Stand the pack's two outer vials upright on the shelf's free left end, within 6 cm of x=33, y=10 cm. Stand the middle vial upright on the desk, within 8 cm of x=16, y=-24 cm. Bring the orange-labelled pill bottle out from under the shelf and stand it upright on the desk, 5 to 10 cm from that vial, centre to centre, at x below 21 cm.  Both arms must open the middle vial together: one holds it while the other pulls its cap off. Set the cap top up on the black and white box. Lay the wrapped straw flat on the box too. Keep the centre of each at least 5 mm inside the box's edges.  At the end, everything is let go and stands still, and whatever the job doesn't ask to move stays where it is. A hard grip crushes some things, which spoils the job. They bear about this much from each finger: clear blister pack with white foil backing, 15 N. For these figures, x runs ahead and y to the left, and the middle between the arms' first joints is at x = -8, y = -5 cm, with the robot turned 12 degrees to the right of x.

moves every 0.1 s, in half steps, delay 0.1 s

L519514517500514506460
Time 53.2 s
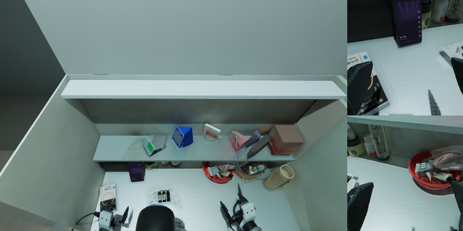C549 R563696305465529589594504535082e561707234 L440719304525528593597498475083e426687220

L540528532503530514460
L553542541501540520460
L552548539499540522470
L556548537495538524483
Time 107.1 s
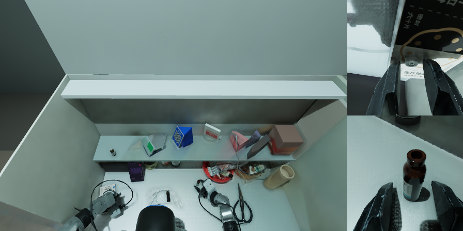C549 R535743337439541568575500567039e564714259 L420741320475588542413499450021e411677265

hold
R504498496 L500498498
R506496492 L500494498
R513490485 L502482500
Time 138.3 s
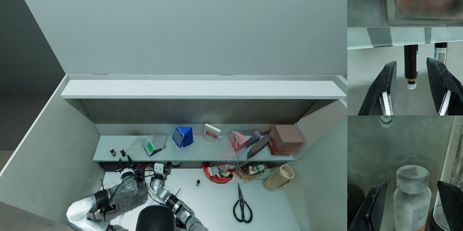C549 R490723369520497598598499480052e516720293 L442690349465526590407500464030e419665283

R507502512 L499500490
R507502514 L501506488
R509502515 L503500486
R507502516 L501498490
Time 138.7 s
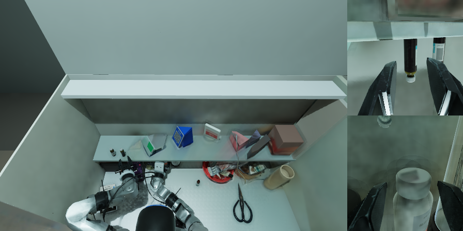C549 R491723371520497598598499480052e515718294 L443690347465526590407499463030e420664283

R507502516 L500498496
R507502512
R506502506
R504500502
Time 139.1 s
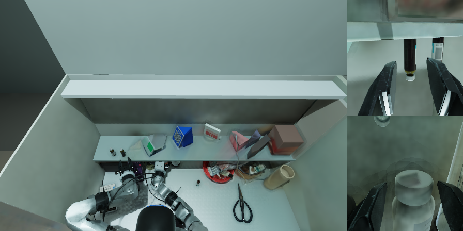C549 R491724372520497598598499480052e514717295 L443690346465526590407499463030e420664283

R504500502
R504500502
R504500502
hold
hold
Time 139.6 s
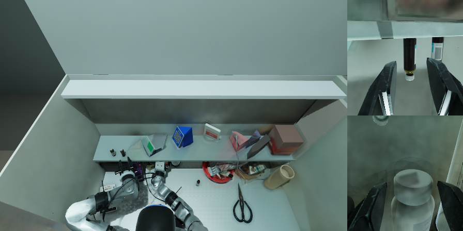C549 R491724372520498598598500480052e514717295 L443689346464526590407500463030e420664282

hold
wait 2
R500498500500500500470
R500498500500500500470
R500500500500500500482
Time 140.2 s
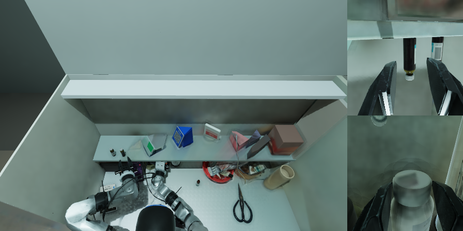C549 R491724372520498598598500480036e515717295 L443689346464526590407500463030e419664282

R500500500500500498487
R500500500500500500487
R500500500500500500487
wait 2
R500498500
R500494498
R497494488
R495496476
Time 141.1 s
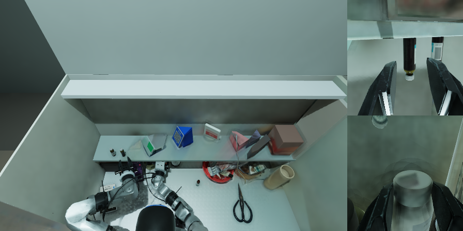C549 R491723372520498598598500480035e515718294 L442689346464526590407500463030e419664282

R489498457
R485496445
R482490431
R479486423
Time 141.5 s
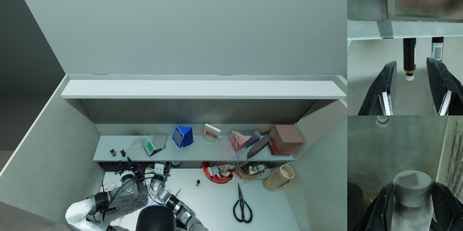C549 R490723363521499598598500479035e518722291 L442689346464526590407500463030e419664282

R485486445
R508494465506484500490
R533506478506470500490
R542508473506460504490
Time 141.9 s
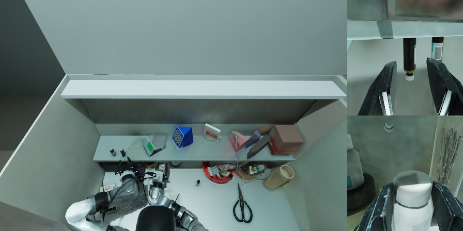C549 R493723357515496599599498485035e525725286 L442689346464526590407500463030e419664282

R532502468504454508490e595514452
R534498466503456510490e593504448
R542496465502458508490
R550494465500460506490
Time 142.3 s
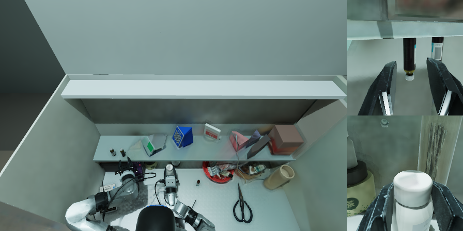C549 R500723351487494599599500513035e544726278 L442689346464526590407500463030e419664282

R552494461498460504490
R554492459496460504490
R552490461496464504490
R536488474498476506490
